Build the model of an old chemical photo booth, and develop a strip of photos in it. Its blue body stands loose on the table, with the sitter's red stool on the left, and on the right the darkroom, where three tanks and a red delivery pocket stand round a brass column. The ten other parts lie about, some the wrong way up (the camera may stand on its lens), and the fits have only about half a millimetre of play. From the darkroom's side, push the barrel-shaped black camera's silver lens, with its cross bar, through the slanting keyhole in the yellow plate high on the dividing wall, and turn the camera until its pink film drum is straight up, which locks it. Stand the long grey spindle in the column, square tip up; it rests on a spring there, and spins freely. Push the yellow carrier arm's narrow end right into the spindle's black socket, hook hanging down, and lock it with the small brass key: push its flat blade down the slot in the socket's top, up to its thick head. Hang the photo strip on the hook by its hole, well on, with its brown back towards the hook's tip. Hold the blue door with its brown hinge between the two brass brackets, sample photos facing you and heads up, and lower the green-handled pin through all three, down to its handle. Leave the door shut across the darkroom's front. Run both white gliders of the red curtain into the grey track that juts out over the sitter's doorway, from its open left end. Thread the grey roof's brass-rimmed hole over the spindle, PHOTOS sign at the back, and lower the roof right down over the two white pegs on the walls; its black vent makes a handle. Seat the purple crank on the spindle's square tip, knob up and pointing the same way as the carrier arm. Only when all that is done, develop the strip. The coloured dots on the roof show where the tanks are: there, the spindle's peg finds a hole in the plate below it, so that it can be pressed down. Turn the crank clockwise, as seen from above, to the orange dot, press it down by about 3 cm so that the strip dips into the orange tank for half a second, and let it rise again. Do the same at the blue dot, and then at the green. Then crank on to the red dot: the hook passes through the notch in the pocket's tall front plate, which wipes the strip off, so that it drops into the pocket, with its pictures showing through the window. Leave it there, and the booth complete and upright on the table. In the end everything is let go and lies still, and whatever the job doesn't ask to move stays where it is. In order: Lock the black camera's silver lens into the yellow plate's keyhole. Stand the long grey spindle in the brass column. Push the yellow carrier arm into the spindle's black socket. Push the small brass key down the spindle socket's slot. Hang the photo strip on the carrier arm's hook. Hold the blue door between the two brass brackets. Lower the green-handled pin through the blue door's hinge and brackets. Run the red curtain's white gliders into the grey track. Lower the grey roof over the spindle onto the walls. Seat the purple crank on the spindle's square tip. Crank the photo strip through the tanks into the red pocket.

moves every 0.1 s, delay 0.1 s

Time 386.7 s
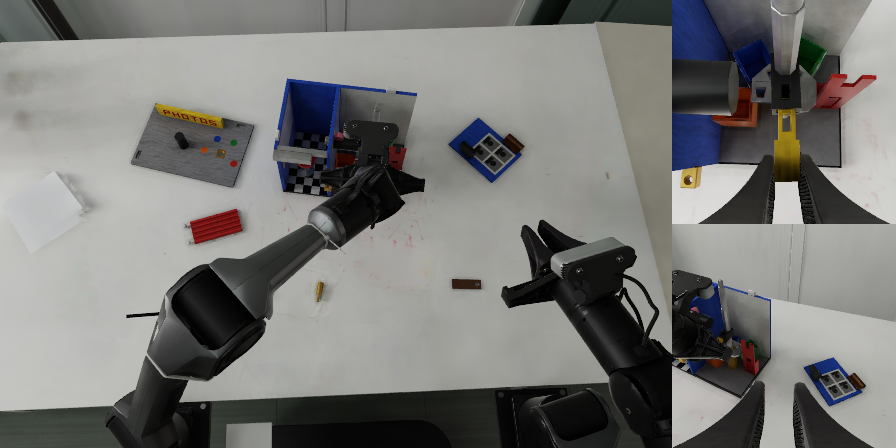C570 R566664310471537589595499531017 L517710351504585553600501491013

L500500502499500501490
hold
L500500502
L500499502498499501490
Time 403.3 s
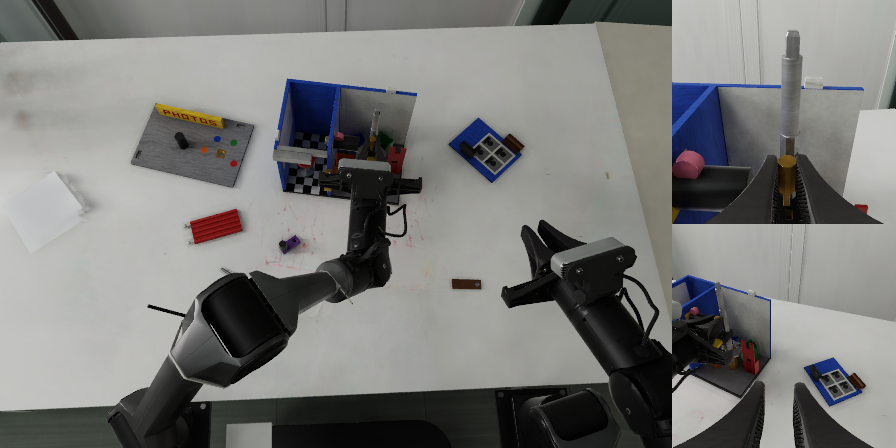C570 R566664310471537589595499531017 L518699361507511599600500493009

L501505500
L500506500
L499506500
L499506500
L499505500
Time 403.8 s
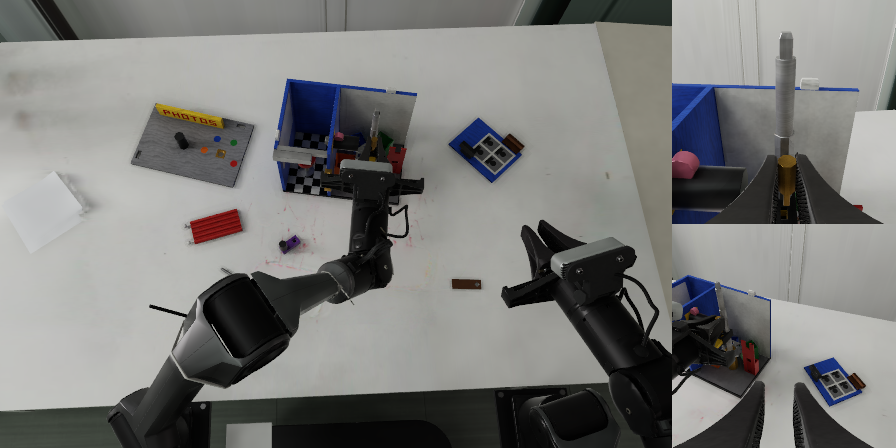C570 R566664310471537589595499531017 L518699361508511599600500492009

L499504500
L499502500
hold
hold
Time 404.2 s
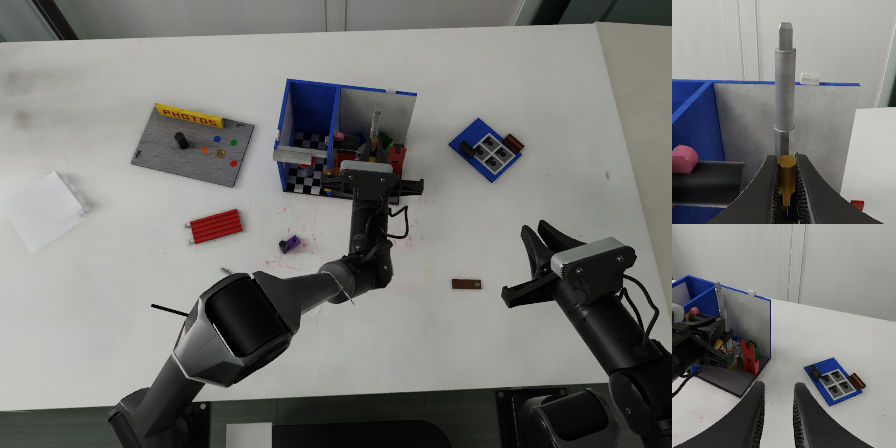C570 R566664310471537589595499531017 L518700360508511599600500492009

hold
L497500501
L495498502
L497500501
L500502499
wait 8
L499502500
L499503500
L500504500
L500504501
L500504501
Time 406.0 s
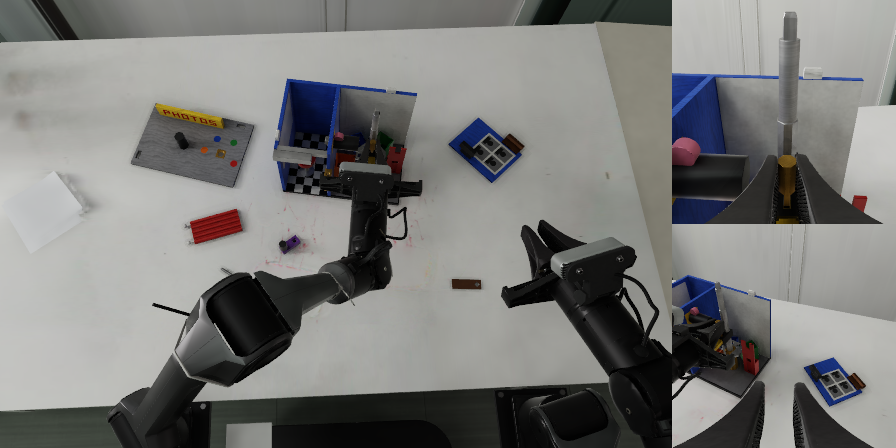C570 R566664310471537589595499531017 L518701360507512599600500493009

L501505501
L501504501
L501503501
L501502500
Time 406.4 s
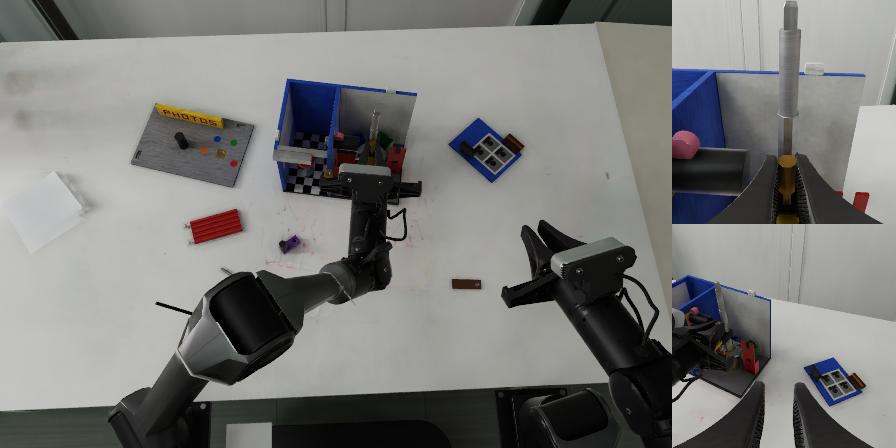C570 R566664310471537589595499531017 L518702360507511599600500493009

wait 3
L500502500
L500504500
L500506500
L500507500
L500507500
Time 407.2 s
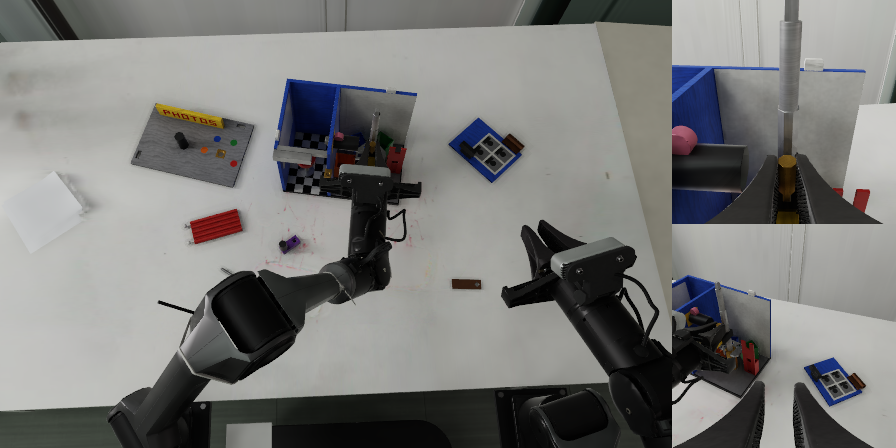C570 R566664310471537589595499531017 L518703361507511599600500493009

L499507500
L499506499
L499505499
L499503499
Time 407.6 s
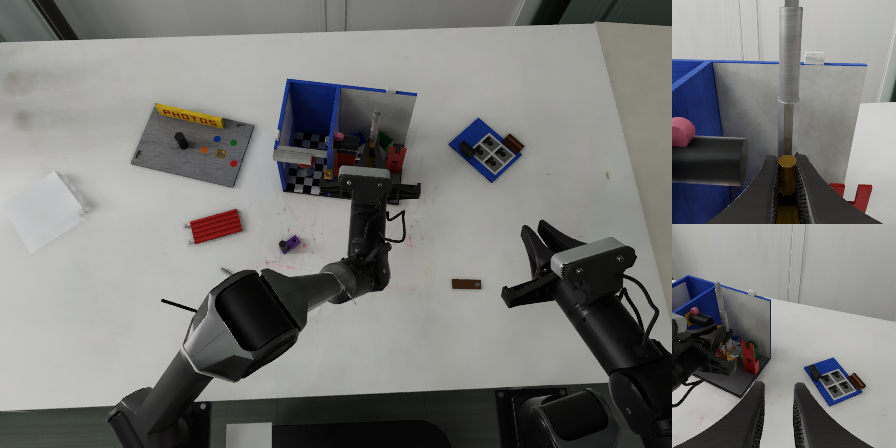C570 R566664310471537589595499531017 L518704361507511599600500493009

L499503499
L499503499
L499502499
L499502499
L500502499
L499502499
L500502499
L500502499
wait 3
L500501500499500501514
L500501500499500501510
L500501500500500501507
L502497501
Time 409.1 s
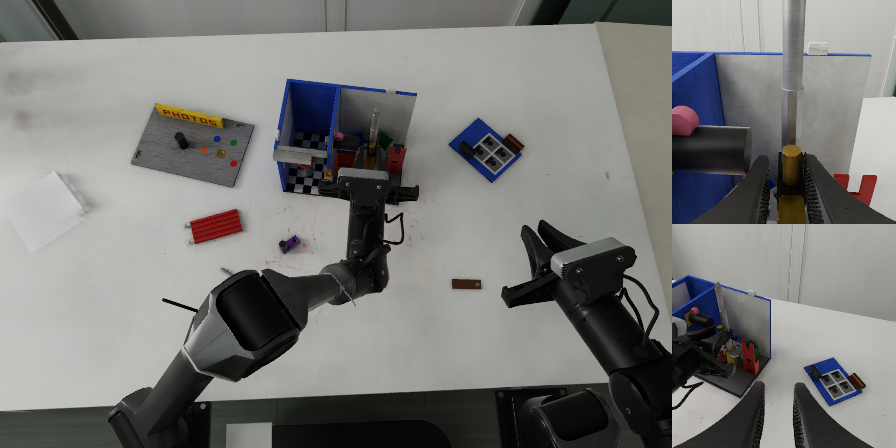C570 R566664310471537589595499531017 L517706360507512599600501493019

L502495501
L502495501
R498509503494501501505 L501493498501500498500
R496517506489501501505 L499491495502500497500
R494528510483502501513 L498491491502499497500
